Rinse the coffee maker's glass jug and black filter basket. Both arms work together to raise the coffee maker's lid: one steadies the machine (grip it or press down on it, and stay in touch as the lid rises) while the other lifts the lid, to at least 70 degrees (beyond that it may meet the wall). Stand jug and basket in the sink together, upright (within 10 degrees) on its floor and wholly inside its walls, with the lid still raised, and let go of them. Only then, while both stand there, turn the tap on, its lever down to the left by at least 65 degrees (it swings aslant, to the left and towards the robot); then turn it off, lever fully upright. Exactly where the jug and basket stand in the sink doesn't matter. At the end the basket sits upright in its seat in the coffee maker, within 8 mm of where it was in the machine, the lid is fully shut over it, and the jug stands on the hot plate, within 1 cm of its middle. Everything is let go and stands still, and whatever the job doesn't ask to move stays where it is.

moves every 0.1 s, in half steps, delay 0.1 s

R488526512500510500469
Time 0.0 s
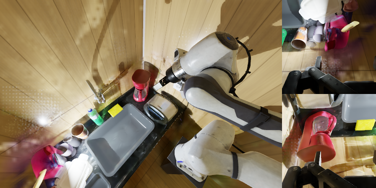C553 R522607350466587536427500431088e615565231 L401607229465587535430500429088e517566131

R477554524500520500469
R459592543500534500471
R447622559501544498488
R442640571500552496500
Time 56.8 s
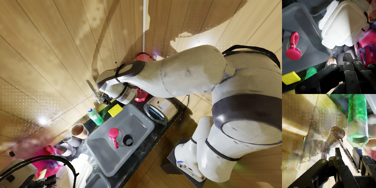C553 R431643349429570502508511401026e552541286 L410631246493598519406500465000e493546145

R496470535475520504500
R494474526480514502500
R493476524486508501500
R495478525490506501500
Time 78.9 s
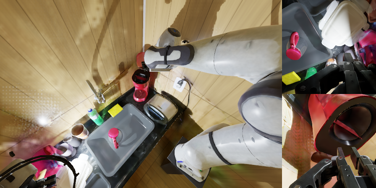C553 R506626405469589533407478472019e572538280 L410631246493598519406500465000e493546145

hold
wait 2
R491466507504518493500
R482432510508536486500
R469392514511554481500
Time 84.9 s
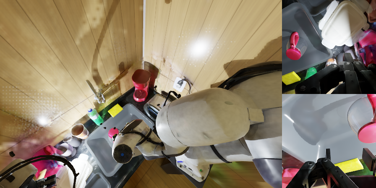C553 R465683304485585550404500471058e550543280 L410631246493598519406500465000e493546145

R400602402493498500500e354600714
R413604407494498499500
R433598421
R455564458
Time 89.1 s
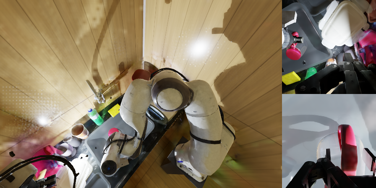C553 R448714297485586548405500470057e521569312 L410631246493598519406500465000e493546145

R503498499501500498460
R503498499500500500460
R501498498500500500461
R501498498500500500477
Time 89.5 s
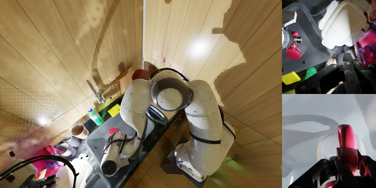C553 R448714297485586548405500470022e521569312 L410631246493598519406500465000e493546145

R500498500500500500478
R500498500500500500478
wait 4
R501466503
R502432504
R515392522
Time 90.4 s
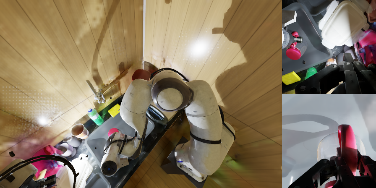C553 R448713296485587547404500471022e523567312 L410631246493598519406500465000e493546145

R528360547
R551348579506498501490
R573350601509498501490
R588360614511498502490
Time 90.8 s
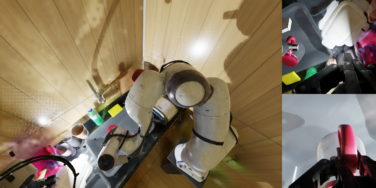C553 R453695304486588545404499472022e537554305 L410631246493598519406500465000e493546145

R595368618512498500490e637384290
R593378622512500503490
R585380624516502505490
R572390630517508507490
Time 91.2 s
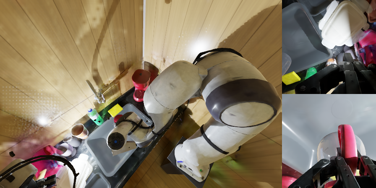C553 R465684317490589543404502473022e551543289 L410631246493598519406500465000e493546145

R565404635517512507490
R556426637514516508490
R550444636508520510490
R543460632504520509490
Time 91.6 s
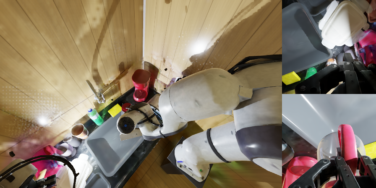C553 R477675337494586550402504482022e557539275 L410631246493598519406500465000e493546145

R538468629502520508490
R526472615503514506490
R510478601503508506490
R497484589502502508490
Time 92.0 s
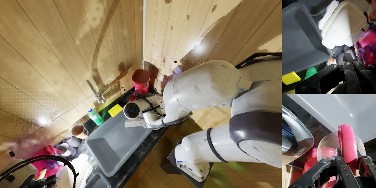C553 R487674353500586551400504494022e558539278 L410631246493598519406500465000e493546145

R491490583500500507490
R483492562499500509490
R475490543499498509490
R469488528499498509490
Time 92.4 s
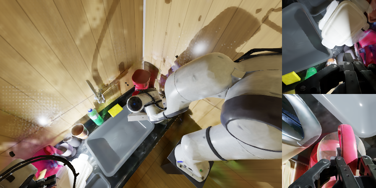C553 R490675360501586551400504495022e558540282 L410631246493598519406500465000e493546145

R468482523501498510490
R468480523501498510490
R470478524502498508490
R474482520502498508490
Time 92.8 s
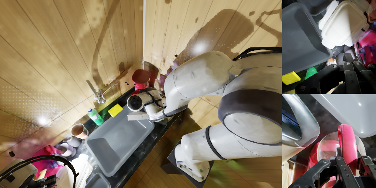C553 R489674361499586551400502495022e558540284 L410631246493598519406500465000e493546145

R483490513
R491498504
R497502498
R499504497
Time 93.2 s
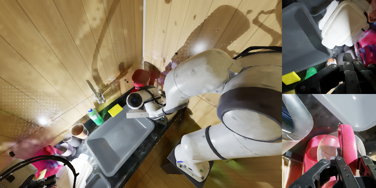C553 R487673363497586552400500494022e558540285 L410631246493598519406500465000e493546145

hold
hold
hold
hold
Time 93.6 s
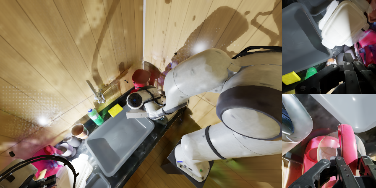C553 R486673363497586552400500494022e558540286 L410631246493598519406500465000e493546145

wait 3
R502508501
R502518501
R502530501
R502538504
R501532505
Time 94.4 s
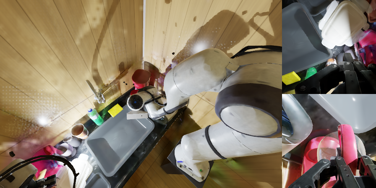C553 R487676362496585552400499493022e558540289 L410631246493598519406500465000e493546145

R501522505
R504510516
R509504524
R520500542500504496490
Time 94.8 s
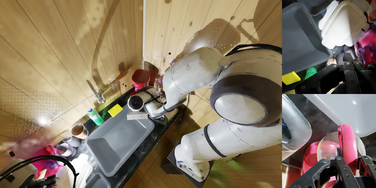C553 R487678364496586551400499494022e558541293 L410631246493598519406500465000e493546145

R526500555500506496490
R531502567500506496490
R532504572499504497490
R531506567498504496490
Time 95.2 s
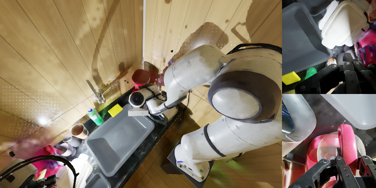C553 R491677373498585553400499498022e559542296 L410631246493598519406500465000e493546145

R526508559
R519506551
R515506546
R514504543
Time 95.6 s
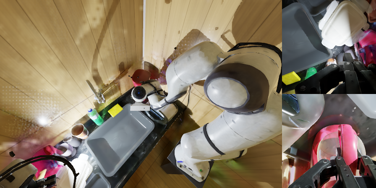C553 R494677380499585552400499500022e560543300 L410631246493598519406500465000e493546145

R515504541
R511504529
R506504517
R500502507
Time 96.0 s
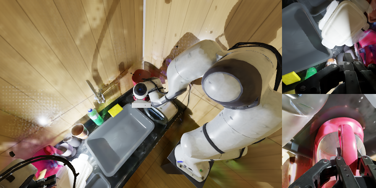C553 R496678385500585552400500500022e561543302 L410631246493598519406500465000e493546145

hold
hold
hold
hold
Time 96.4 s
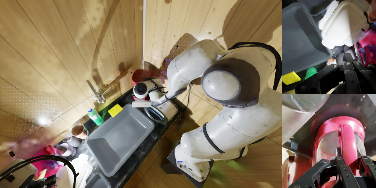C553 R496678385500586552400501498022e561544303 L410631246493598519406500465000e493546145

hold
hold
hold
hold
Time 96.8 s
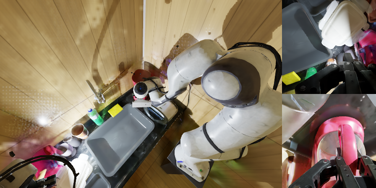C553 R496678385499586552400500498022e561544303 L410631246493598519406500465000e493546145

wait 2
R500504500
R500506500
R500506500500500500540
R502506501500500500540
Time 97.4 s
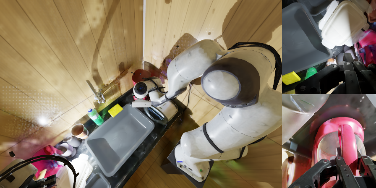C553 R496678385499586551400500498028e561544303 L410631246493598519406500465000e493546145

R502504501500500500540
R503504499500500500531
R505508496500500500518
R505508496500500500505
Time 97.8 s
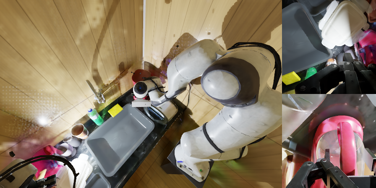C553 R495678386499586552400500498065e561544304 L410631246493598519406500465000e493546145

R505508496
R505508496
R505506496
R505504496
